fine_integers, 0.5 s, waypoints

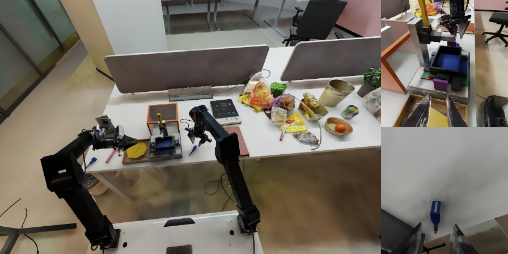R 425 -122 53, -15 14 -98, -62 -78 -2, 36. L 416 217 146, 21 -91 -35, -97 -23 0, 21. Camera -89 -68 831, 64 -3 -77, -9 -100 -3
42545,-12213,5314,-28735,10039,2830,3558,41617,21736,14646,16617,-13179,11574,2106

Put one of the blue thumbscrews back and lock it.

42282,-11345,5723,-28537,10448,3361,3600,41613,21730,14641,16617,-13176,11553,2156
